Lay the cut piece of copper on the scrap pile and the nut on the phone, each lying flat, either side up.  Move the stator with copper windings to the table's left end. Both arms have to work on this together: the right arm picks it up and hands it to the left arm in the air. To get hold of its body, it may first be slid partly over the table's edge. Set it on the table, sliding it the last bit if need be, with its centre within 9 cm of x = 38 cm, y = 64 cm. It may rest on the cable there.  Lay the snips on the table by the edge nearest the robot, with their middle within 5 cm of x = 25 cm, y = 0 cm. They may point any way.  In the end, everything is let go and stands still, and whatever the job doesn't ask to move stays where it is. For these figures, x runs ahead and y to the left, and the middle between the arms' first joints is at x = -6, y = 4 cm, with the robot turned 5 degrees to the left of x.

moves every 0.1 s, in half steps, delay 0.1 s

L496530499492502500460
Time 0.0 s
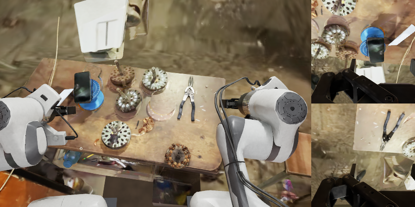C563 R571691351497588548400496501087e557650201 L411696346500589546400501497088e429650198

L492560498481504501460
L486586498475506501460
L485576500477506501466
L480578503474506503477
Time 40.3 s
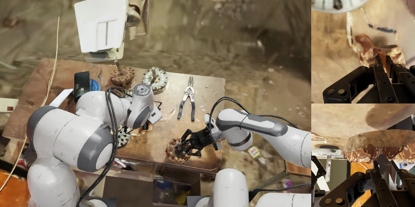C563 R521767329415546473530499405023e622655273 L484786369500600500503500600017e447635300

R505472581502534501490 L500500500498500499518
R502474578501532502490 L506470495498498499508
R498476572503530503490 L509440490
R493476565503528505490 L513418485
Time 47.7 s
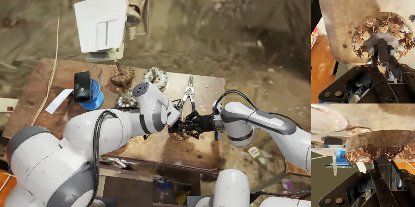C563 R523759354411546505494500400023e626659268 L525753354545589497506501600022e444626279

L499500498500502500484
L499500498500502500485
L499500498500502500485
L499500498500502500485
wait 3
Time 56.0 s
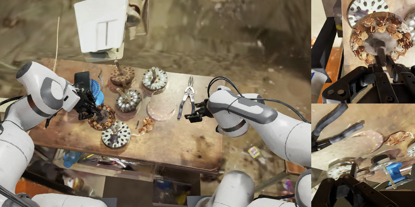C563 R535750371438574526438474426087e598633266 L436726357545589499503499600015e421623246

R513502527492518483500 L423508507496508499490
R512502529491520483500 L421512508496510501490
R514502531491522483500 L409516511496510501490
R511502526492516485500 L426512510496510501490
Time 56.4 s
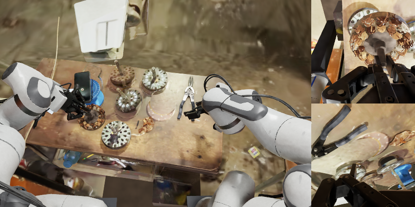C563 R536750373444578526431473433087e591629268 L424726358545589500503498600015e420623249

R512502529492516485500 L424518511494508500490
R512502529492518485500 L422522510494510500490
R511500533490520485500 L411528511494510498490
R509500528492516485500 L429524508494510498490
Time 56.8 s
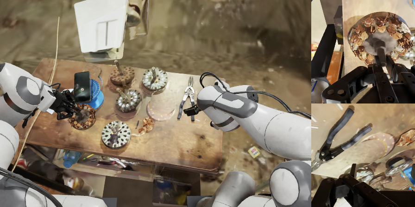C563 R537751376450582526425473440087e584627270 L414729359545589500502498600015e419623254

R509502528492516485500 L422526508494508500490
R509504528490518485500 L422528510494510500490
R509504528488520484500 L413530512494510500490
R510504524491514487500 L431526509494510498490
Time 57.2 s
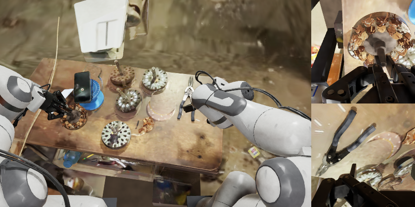C563 R537751378456586526418474448087e578625271 L402732360545589500502498600015e418623261

R509508528490514485500 L426528510494508498490
R511510533490514485500 L424532511495508496490
R512510539488516484500 L417534513495508496490
R509508534490512485500 L436528512497508495490
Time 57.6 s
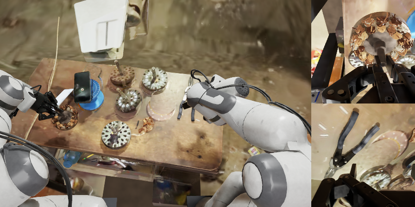C563 R538752381461589525413474457087e571624274 L391736361544590499503499600015e417623269

R508512538490512485500 L434532518497508495490
R509518540488514484500 L433536522495508494490
R510520545488516484500 L426542524495508494490
R507518540490512485500 L440536520495508494490
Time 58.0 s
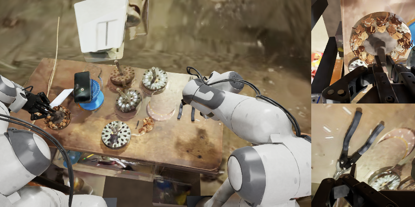C563 R539753385467592523409476466087e564624278 L381740363544590500503499600015e416625278

R505520541490514485500 L439544524495508494490
R500524542490516485500 L438548528495508494490
R501526546488518484500 L430554532495508494490
R496522541491514487500 L445544523495508494490
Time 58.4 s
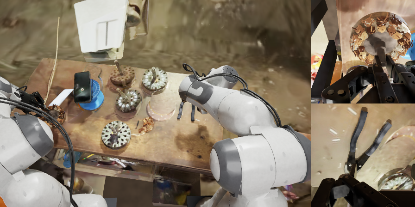C563 R540756388474595520406479474087e555625284 L372746367544590499503499600015e414629289

R496524543491514487500 L443550525495508494490
R495526544491516487500 L442554527495508494490
R496528549489518486500 L437560531497506495490
R496522543491514489500 L451550523497506495490
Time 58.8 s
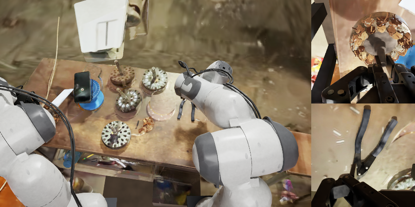C563 R541760392480597516403483483087e547627289 L363752371543590499503500600015e410634299

R496526549489516486500 L454560522498508493490
R497530551487520486500 L458564521496508493490
R498528549489518486500 L466558517496508493490e453552547
R499532554490520485500 L476560510496508493490e456546537
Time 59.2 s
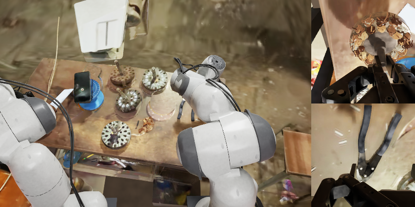C563 R541763397486598511401487492087e538631294 L355760375543590499503500600015e406641307

R501534554489520486500 L487558502498506493490
R499532552489520486500e449550554 L493554496497506495490
R500526544493514490500 L496544493499506496490
R499522539493512490500 L497536495499506498490
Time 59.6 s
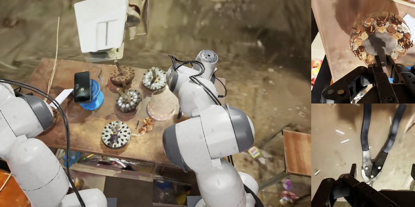C563 R541767402492599507400492503087e530637300 L353767377544590498504501600015e402645310

R500516535492510491500 L499528496501506496490
R499512533494508492500 L499526496501506496490e477510500
R499512533494508492500 L500524494501506496490e476510497
R499512531494508492500 L498524491499506498490
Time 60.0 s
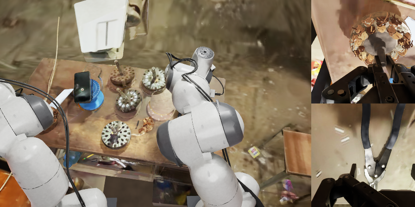C563 R542770405496600503401495509087e526641304 L353769377545589498504500600015e401646311

R499514531494508492500 L496524484496506499490
R498512529494506492500 L496524484496506499490
R497508524496502493500 L498522485496506499490
R496506520498500493500 L498520485496506499490
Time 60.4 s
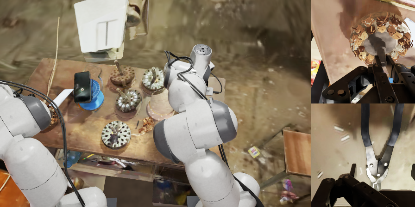C563 R542771407498600500401498514087e524644307 L353770378545589499504499600015e399647311

R495502515 L498518485496506499490
R497500512 L498518485496506499490
R495498511 L498518485496506499490
R495496511 L500516485496506499490
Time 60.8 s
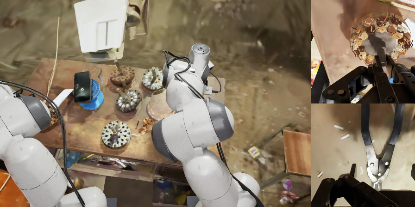C563 R542772408499600500401499515087e523645308 L353771378545589499504499600015e399647311

R495496511 L499512489498506499490
R495498509 L500508492
R495498509 L500506492
R498498508 L500506492
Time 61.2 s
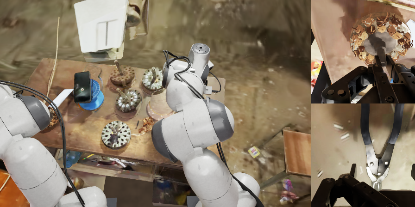C563 R542772408499600500401499515087e523646308 L353772377545589498505500600015e399647311

R498498508 L500506492
R498500506 L500506494
R498500506 L500506494
R498518508 L502506494498502499540
R499538510 L502506494498502499540
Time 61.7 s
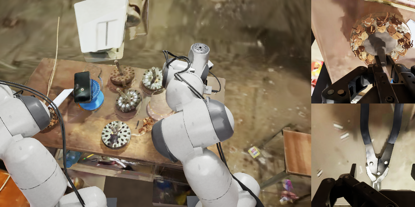C563 R542772408499600500401499514087e523646309 L353772377545589498506500600016e399647311

R499552510 L502506494498502499540
R500562515 L506512487496502499533
R499554518 L505492483494502498524
R496544520 L501464482494500498514e494482477
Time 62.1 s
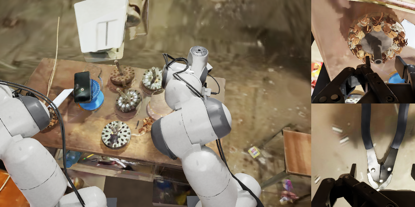C563 R542778407500600497401501515087e522648311 L352770378545589498506499600050e399647310

R496532520506498502500 L496440484494500498505e495476467
R494526519508496502500 L493422488
R494524519508496502500 L495416488
R495524517506496502500 L497426491496496499500
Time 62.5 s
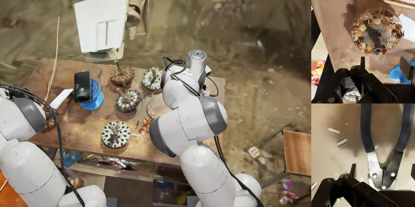C563 R542784407501600497401501516087e521652314 L350760377545589498508499600060e398644307

R495518517506496502500 L502454492494496500500
R495516517506494502500 L504468493494496500500
R495514517506494502500 L506480493492496500500
R495514517506494502500 L506484493492496498500
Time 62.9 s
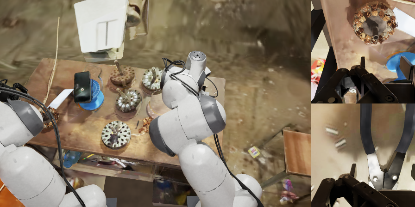C563 R542786408501600497401501516087e521653315 L349748377545589498508498600060e399641303

R495512517506496502500 L504486493494496498500
R495512517506496502500 L502490492494498500500
R495510517508496502500 L502494492494498500500
R495510517508496502500 L504498493492496500500
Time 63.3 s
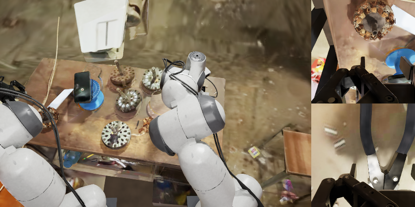C563 R542787408501600497401501516087e520654315 L348743377545589498508498600060e399640301

R495508515506494502500 L504500493492496500500
R496508513506494502500 L504500493494496500500e493500496
R495508515506496502500 L504502493494496500500e493500496
R495506515506496502500 L506508493494496498500
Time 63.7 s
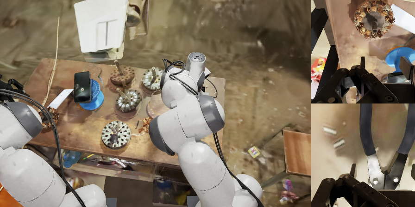C563 R542788408501600497401501516087e520654316 L348740377545589498508498600060e399639301

R495506515506496502500 L508512494494496498500
R495504515506496502500 L510518495494498498500
R495504515506496502500 L509520497494498498500
R495504515506496502500 L511520497494498498500
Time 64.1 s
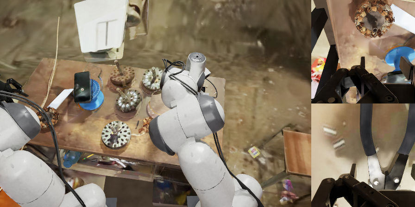C563 R542789408501600497401501516087e520654316 L347739377545589498508498600060e399639300

R494504515506496502500 L509520497494498498500
R494504515506496502500 L509520497494498498500
R496502513506496502500 L509520497494498498500
R497502512506496502500 L509520497494498498500
R497502510504496501500 L509520497494498498500
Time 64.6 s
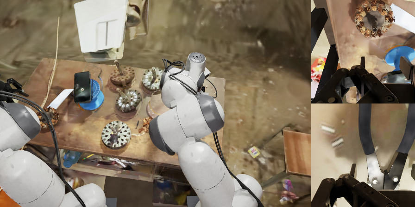C563 R542789408501600498401501515087e520655316 L347739377545589498508498600060e399639300

R497502510 L507520496494496500500
R498502508 L505520497
R498502508 L503516497
R498502508 L501512498
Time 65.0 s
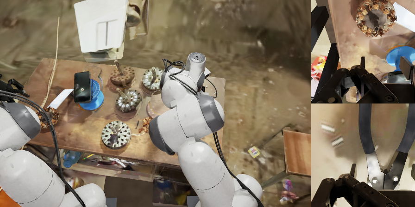C563 R542789409501600498401501515087e520655316 L348740376546589497507500600060e399639300

R498502508 L498510499
R498502508 L498510499
R498502508 L500510500
R498500506 L500510500
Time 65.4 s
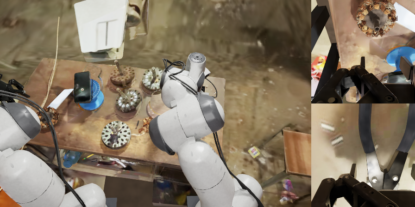C563 R542789409500600499401501514087e520655316 L348740376546589497507500600060e399639300

L500510500
L500510500
L500510500
L498510499
L498508501
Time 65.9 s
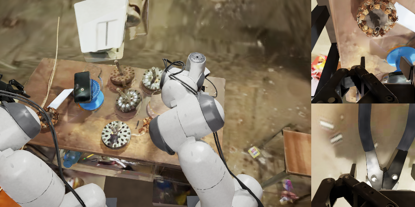C563 R542789410500600500401500514087e520655316 L349740376546589496506501600060e399639300

L497506503
L497504503
L497504503
L497504503
R498500499500500500460 L497504503
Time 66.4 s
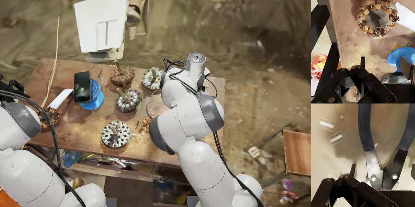C563 R542789410500600500401500514087e520655316 L349741376546589496506501600060e399639300

R498500499500500500460 L497504503
R498500499500500500460 L497504503
R500500500500500500460 L497502503
R500500500500500500460 L497502503
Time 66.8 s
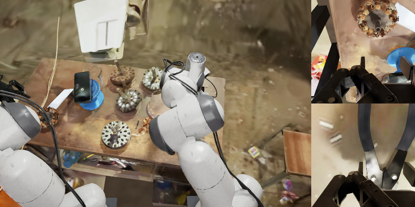C563 R542789410500600500401500514062e520655316 L349741376546589496506501600060e399639300

R500500500500500500460
R501500498500500500460
R501500498500500500460
R501500498500500500460
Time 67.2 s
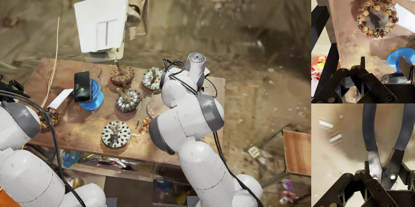C563 R542789410500600500401500514050e520655316 L348741376546589496506501600060e399639300

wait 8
R501486498
R501470496
R498440485
R497410474
R496414472
R494428471
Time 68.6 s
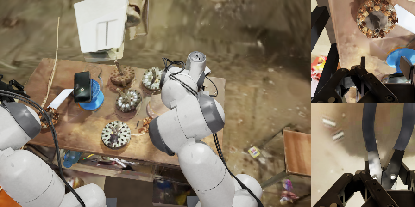C563 R542785410501600501401501513050e520653315 L348741376545589497506501600060e399639300

R494452471
R499468475
R502474478494504498490
R503476482
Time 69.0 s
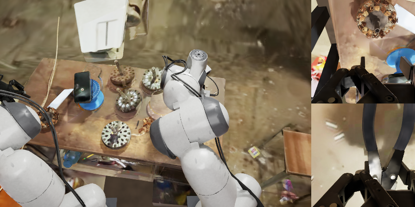C563 R541781409499600502401499513050e521650312 L348741376545589497506501600060e399639300

R501474484
R500472485
R500472487
R500472487
R500472487
R500472487
R500472487
R499474489
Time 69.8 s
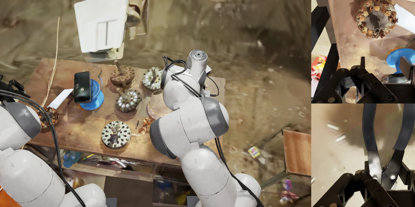C563 R541781408500600501401500513050e521649311 L348741376545589497506501600060e399639300

R498480491
R500490492
R502498494
R501502498
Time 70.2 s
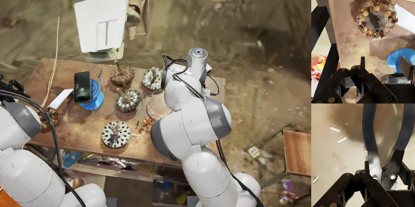C563 R541777407500600500401500514050e522647310 L348741376545589497506501600060e399639300

R500504500
R499504502
R501504502
R501504502
R501504504
R492502477501482498490
R485498452500466500490
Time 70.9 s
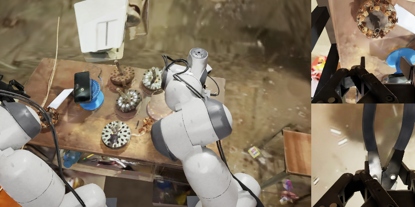C563 R541777406500600499401500514050e522646309 L348741376545589497506501600060e399639300

R477496429502450501490
R474492417504444501490
R473490413506440502490
R476488412505440504490
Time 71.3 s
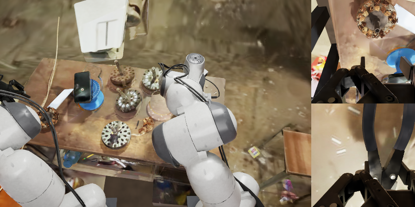C563 R538777396501600498400501493050e524642304 L348741376545589497506501600060e399639300

R476486412505440504490
R477486414505440504490
R477484416505440504490
R476484420507438506490e578450446
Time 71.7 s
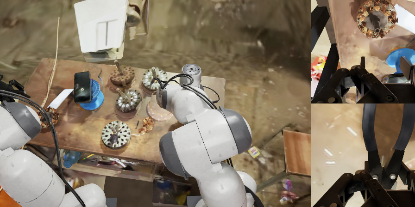C563 R534776382502600497406501465050e530635295 L348741376545589497506501600060e399639300

R473484423507438506490e582456449
R470484424507440506490
R459486426506442508490
R452490428506444508490
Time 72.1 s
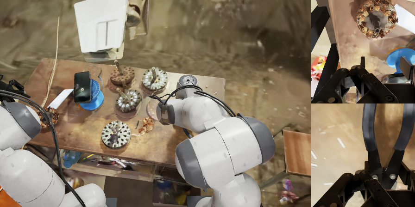C563 R531776368503600497420500439050e539629288 L348741376545589497506501600060e399639300

R460490451506456508490
R459494455508458507490
R457496456508456507490
R464496466507462506490
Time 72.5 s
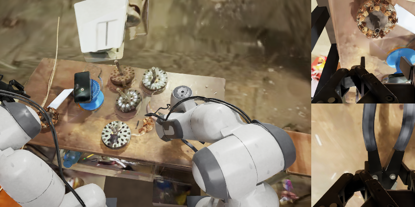C563 R524776356502600497437499423050e547625283 L348741376545589497506501600060e399639300

R457498460507460506490
R454498459507458506490
R459498469507464504490
R452502463505458504490
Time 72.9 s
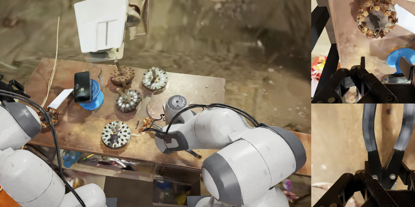C563 R518777347502600497453498412050e551624281 L348741376545589497506501600060e399639300

R451504463505454504490
R461504478505464504490
R467516486507472504490
R473526494507480504490
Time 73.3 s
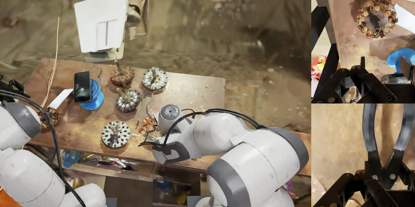C563 R512778338502600497470498405050e552624279 L348741376545589497506501600060e399639300

R479530500505484504490
R487536509506490502490
R494538521507494498490
R499538531507496498490
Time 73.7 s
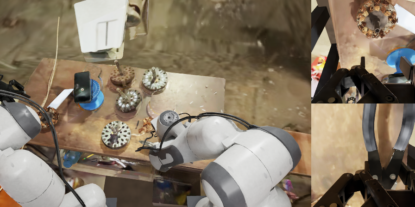C563 R509781333499600497477496403050e548624279 L348741376545589497506501600060e399639300

R501536534507498496490
R502530536507498496490
R503528540509498497490
R504526543509500498490
